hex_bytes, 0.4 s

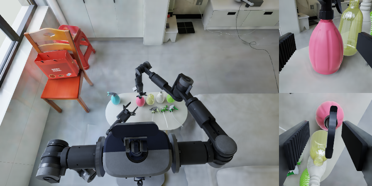R -18 1262 643, 1 100 -1, -39 1 92, 42. L -69 1368 583, 59 16 79, 80 -1 -59, 73. Camera 1497, -1 89 46, 100 1 0

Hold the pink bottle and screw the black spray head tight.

8008008008038067FB6B17A2817B6A7DE89A7FA000
